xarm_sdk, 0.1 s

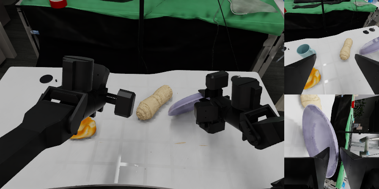R 340 -141 169, 86 30 -40, 40 7 91, 22. L 308 147 239, 79 -28 -55, -35 -94 -3, 84. Camera -106 77 668, 68 -4 -73, -6 -100 0
right.set_servo_cartesian([340.4, -140.7, 169.3, 113.9, -3.4, 107.9])
right.set_gripper_position(219)
left.set_servo_cartesian([307.8, 147.3, 239.1, -177.1, -56.8, -22.8])
left.set_gripper_position(831)

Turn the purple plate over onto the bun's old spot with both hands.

right.set_servo_cartesian([317.0, -148.8, 166.2, 117.8, -0.4, 107.5])
right.set_gripper_position(237)
left.set_servo_cartesian([301.9, 168.7, 248.1, -179.5, -54.0, -15.8])
left.set_gripper_position(850)
